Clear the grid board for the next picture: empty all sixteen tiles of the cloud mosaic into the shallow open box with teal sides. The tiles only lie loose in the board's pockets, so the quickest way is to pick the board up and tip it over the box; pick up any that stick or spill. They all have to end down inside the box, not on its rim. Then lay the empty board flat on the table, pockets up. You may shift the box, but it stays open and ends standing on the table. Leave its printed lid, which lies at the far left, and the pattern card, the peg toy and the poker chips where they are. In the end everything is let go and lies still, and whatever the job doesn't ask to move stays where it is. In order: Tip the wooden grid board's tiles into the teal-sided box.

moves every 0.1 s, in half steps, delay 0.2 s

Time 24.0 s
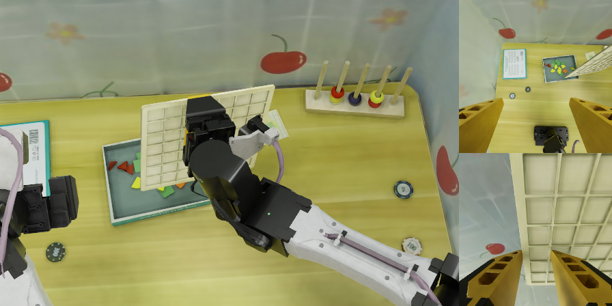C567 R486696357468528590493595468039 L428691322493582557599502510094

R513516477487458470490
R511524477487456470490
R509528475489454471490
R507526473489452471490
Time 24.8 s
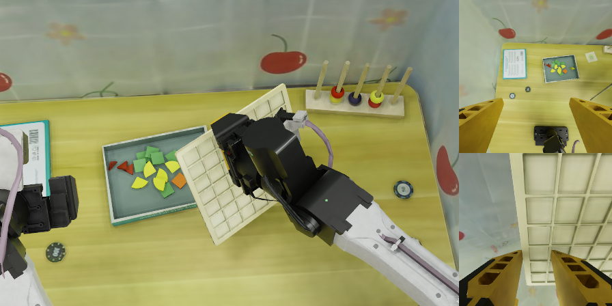C567 R496708348449559562535581453039 L428691322493582557599502510094

R507498475494446481490
R509500475496446479490
R508510479496446477490
R508524483495446475490
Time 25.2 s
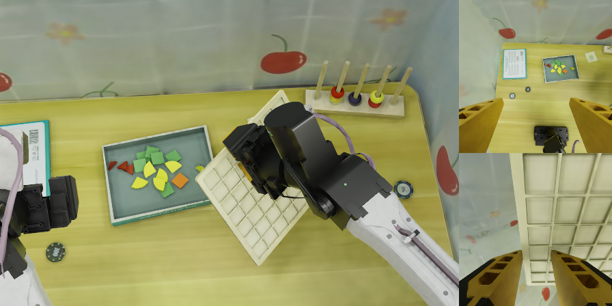C567 R501710342443570543554571455039 L428691322493582557599502510094

R510534485495446473490
R511538487497446472490
R513538487499446470490
R517544488501448468490
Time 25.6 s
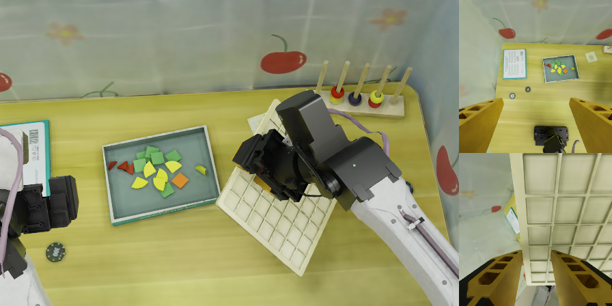C567 R505716336446581523572559464039 L428691322493582557599502510094

R523554488501450468490
R525566491504456466490
R529578493504460466490
R529584491502468464490
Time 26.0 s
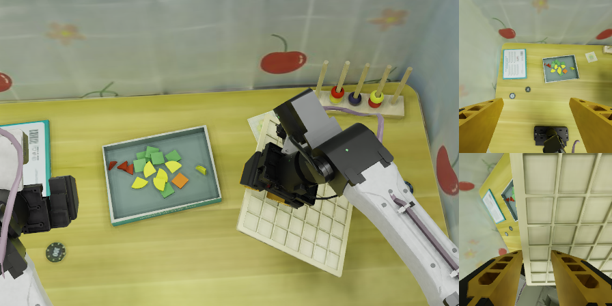C567 R509722330453588509586547480039 L428691322493582557599502510094

R531600489498474462490
R529608489498478460490
R527614489498480460490
R519588494498482466490
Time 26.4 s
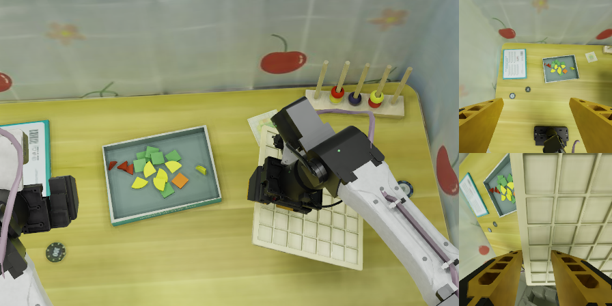C567 R513733327464593505593537491039 L428691322493582557599502510094

R518588498498486466490
R516596500500488464490
R519612494498490460490
R519590494498492466490
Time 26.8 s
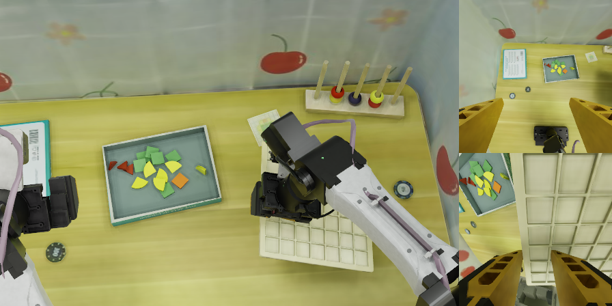C567 R515745326474596503596526495039 L428691322493582557599502510094

R518588498498496466490
R516590502500496464490
R516600500498496462490
R519588496498498464490
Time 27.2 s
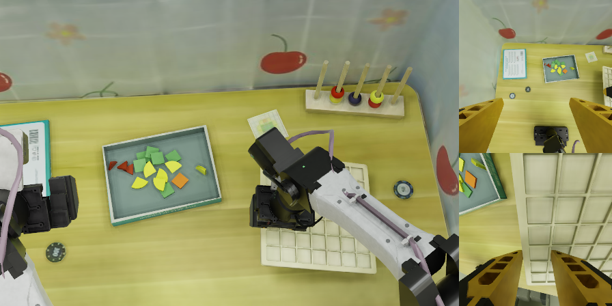C567 R515757326484599502599516498039 L428691322493582557599502510094

R518574498500498468490
R516564500501498472490
R516562498499498474490
R519558496499498474490
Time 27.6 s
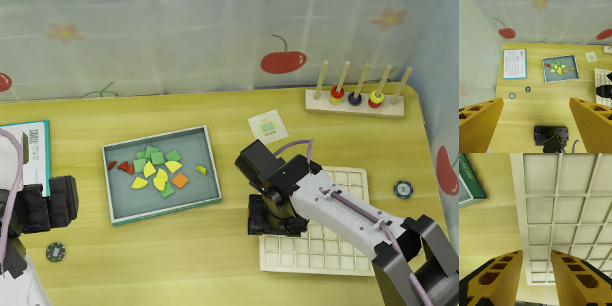C567 R516767325493600501600507498039 L428691322493582557599502510094

R517552496499496476490
R517544496500496478490
R517542496500496480490
R517544496500496482490
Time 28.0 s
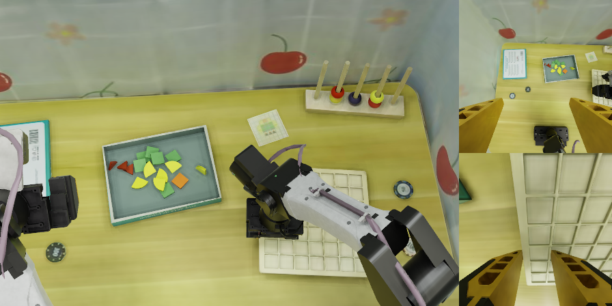C567 R516771325497600501600503497039 L428691322493582557599502510094

R515546496498496482490
R517546494498496482490
R517540494498496482490
R517534494498496482490
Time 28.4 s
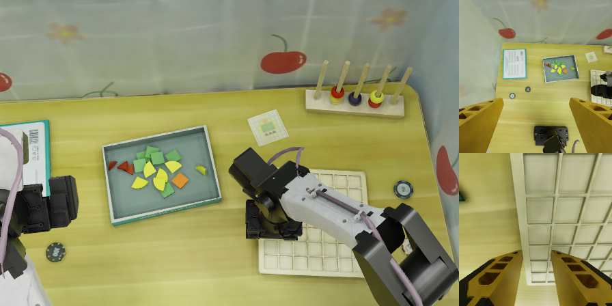C567 R516774326498600502600502497039 L428691322493582557599502510094

R515532492498496484490
R513530491498496484490
R513530491496496483490
R513530491496496483490
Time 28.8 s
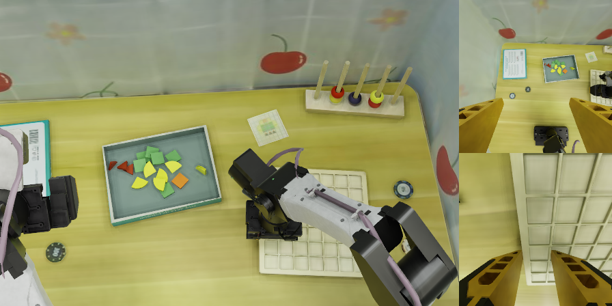C567 R516774326498600503600502497039 L428691322493582557599502510094

R511522493497498488490
R507512495497498494490
R502506496
R502504496
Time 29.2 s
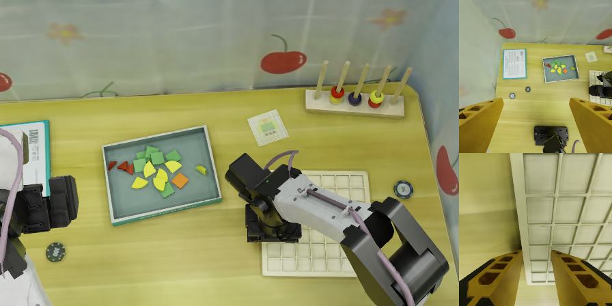C567 R518778325504600502600496499039 L428691322493582557599502510094

R500504498
R500504498
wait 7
R500500498500500500537
R500496498500500500537
R500474498500500500530
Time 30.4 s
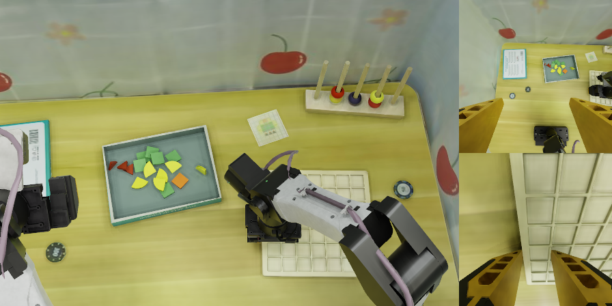C567 R518778325505600502600495499044 L428691322493582557599502510094

R500450500
R495412506
R481376522511500511500
R477350528517500514500
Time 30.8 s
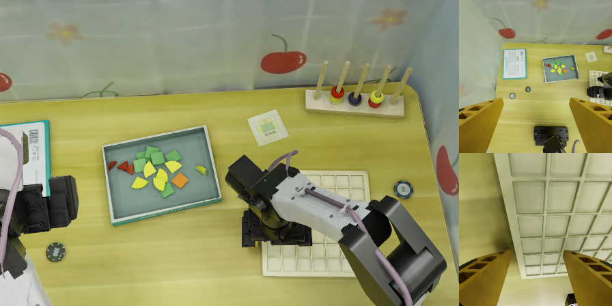C567 R521775322512599494599488500074 L428691322493582557599502510094

R475338527518500516500
R479384524518500516500
R482430518516500516500
R491462509511500511500
